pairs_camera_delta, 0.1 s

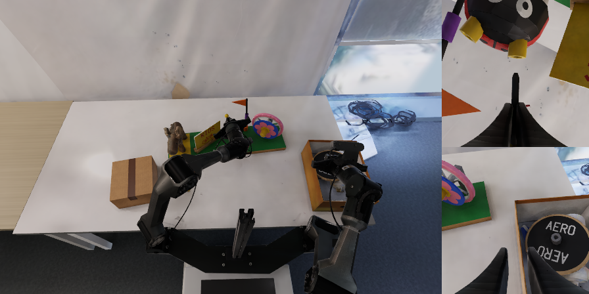R 376 38 784, 7 -30 95, 100 6 -6, 17. L 37 -114 999, -14 -55 82, -90 43 13, 5. Camera 966, -1 -55 -84

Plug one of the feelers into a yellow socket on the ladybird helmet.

R: position x=+0 y=+0 z=+0 rotation rx=-0.2 ry=-0.1 rz=+0.0 grip=+1 | L: position x=+2 y=+2 z=+5 rotation rx=-0.3 ry=-0.4 rz=+0.1 grip=-5
